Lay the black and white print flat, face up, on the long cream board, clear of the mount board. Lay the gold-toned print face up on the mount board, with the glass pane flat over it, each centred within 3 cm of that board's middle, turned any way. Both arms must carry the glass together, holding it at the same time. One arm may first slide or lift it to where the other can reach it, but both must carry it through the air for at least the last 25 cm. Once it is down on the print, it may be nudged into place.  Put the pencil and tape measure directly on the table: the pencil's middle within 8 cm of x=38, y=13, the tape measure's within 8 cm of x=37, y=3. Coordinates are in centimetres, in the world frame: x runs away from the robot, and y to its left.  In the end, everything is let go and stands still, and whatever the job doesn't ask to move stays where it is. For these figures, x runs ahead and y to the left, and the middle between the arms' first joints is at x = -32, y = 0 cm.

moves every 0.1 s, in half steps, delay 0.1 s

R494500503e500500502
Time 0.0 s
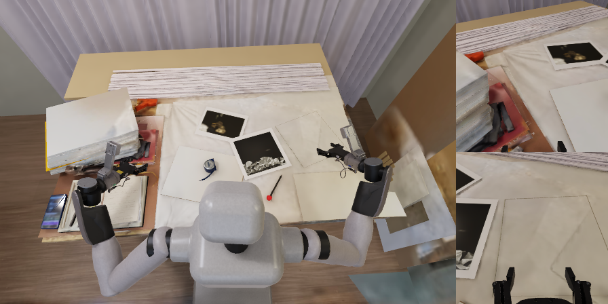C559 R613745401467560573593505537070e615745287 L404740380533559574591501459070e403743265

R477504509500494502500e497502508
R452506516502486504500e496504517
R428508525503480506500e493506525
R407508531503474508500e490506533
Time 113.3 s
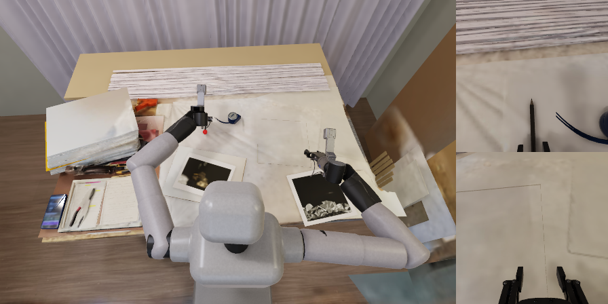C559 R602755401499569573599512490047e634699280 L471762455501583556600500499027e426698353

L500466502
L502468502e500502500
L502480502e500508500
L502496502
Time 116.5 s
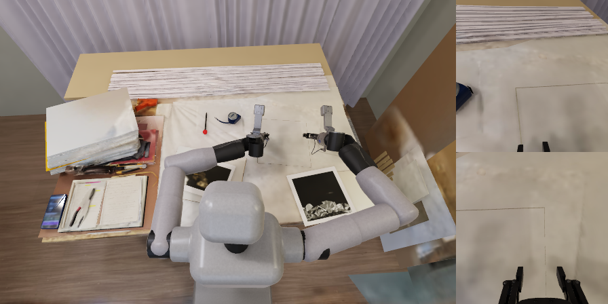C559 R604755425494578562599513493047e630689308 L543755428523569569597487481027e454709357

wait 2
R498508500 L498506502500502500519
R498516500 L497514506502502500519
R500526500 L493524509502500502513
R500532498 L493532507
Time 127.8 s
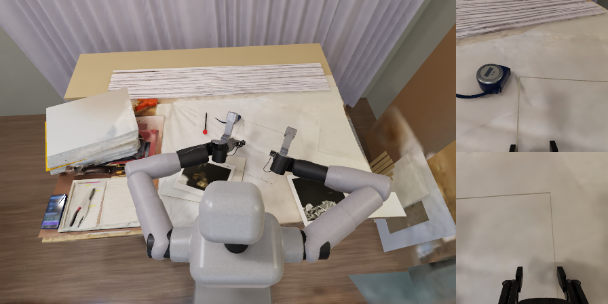C559 R564763402517579559590511459048e621690327 L514763423534569564592489463048e420706349

R475510497 L512514484498506498500
R482508500 L516512486498506496500
R484506502 L518512486500506496500
R484502504 L516510486500506498500
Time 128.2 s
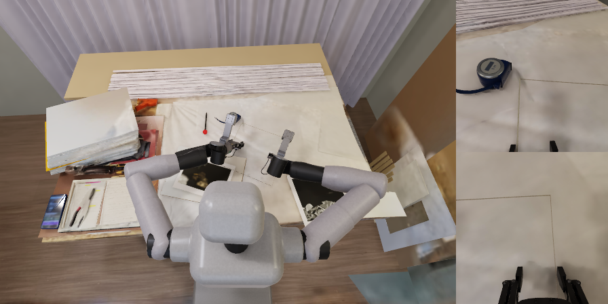C559 R562767401518579559590510458048e619691329 L513766423535569564592489462048e419707349

R487500506 L518508486498506498500
R487500508 L518506486498506498500
R492500503 L513504488498506498500
R500498498 L507504489498506496500
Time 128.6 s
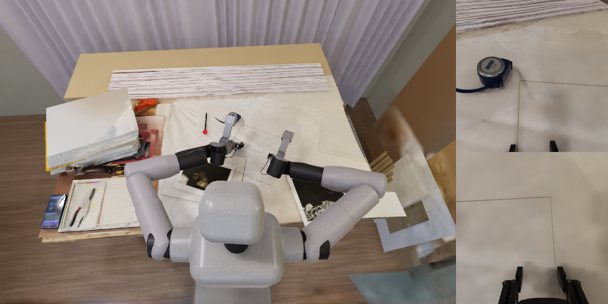C559 R562767401518579559590511458048e619692329 L513767423534569564592490462048e419708349

R502498496 L503504492498504496500
R505498493 L499504494
R507500493 L496502496
R509500495 L492502499
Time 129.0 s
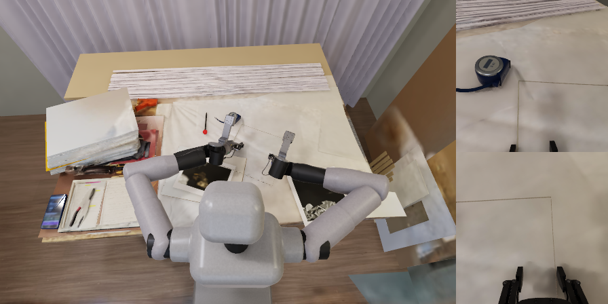C559 R563767400516578560591512460047e621692327 L513767423537569563591487460047e418708348

R509500495 L490502501
R506498497 L492502503
R504498498504500502500 L496500502494502501500
R502498498507500505500 L496500502486504502500
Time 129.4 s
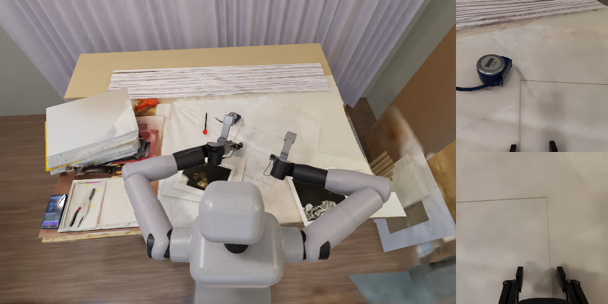C559 R564767400516578561591512460047e622692325 L512768422537570561591487460047e417707348

R501500494509502507500 L497494506478504501500
R503500494513502509500e512498482 L497492508474504499500
R503502494513502509500 L497492508472504499500
R505498495513502509500 L495492509472506499500
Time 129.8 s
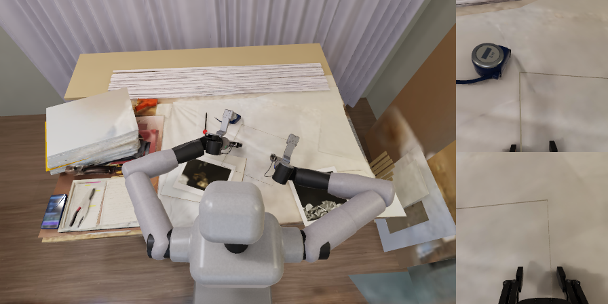C559 R565767400513574567590520460047e624693322 L511768422539579547589479460047e419704349

R502498496511502507500 L497494508480504498500
R503504492507502505500 L497494510486502500500
R501506494 L500500504492502499500
R502510496 L500502504
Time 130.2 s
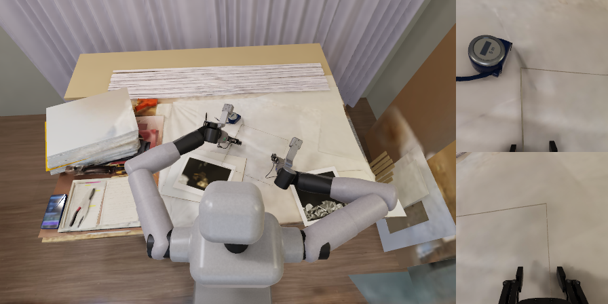C559 R565766399510569572588527461047e625693319 L511768423541585534588473461047e422702351

R500510498 L498506500
R500510498 L498508500e500520498
R500508498 L498512500e500522498
R502512498 L498514498
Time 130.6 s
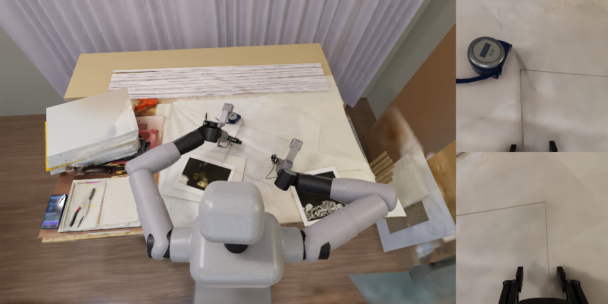C559 R565767399510569572588528461047e625694319 L511768424541584534588473461047e422703351

R502512496 L498514496
R502512496e497492506 L497514494
R501512494e497492506 L497514494
R503510494 L497514494
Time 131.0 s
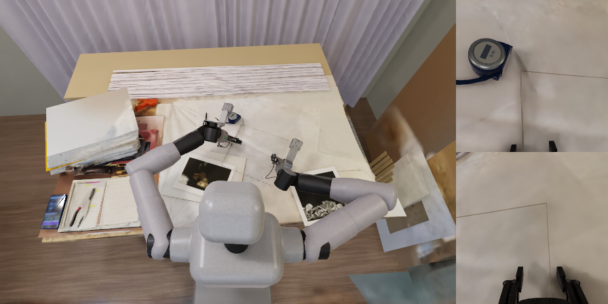C559 R565767400510568573588528462047e625693320 L511768424542584534588472461046e422705351

R503512492 L497514494
R503512492 L495514495
R503512492 L495514495
R503512492 L497514494
R503512492 L495514495
R503512492 L495514495
R503512492 L495514495
R503512492 L495514495
R503512492 L495514495
R499510490496500498489 L495512491498500502489
R495508489496500498489 L493508489498500502489
